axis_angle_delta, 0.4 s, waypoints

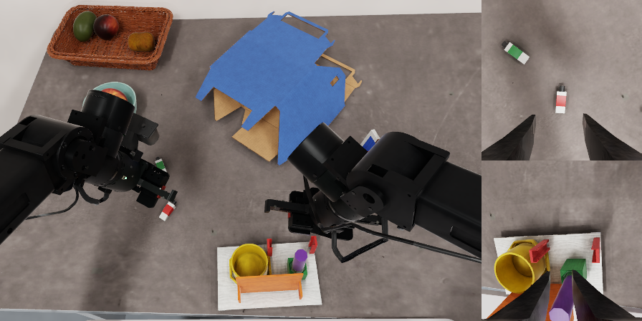R 204 -70 139, 11 26 -96, -6 -96 -27, 17. L 290 193 133, 29 -16 -94, -49 -87 0, 38. Camera -1 1 710, 50 5 -87, 0 -100 -5

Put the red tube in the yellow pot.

right position: 3.0 -10.1 3.5; rotation: -0.09 -0.86 0.51 29.7; gripper: 1.7
left position: 0.3 -0.5 -5.9; rotation: 0.52 0.83 -0.20 19.9; gripper: 3.6
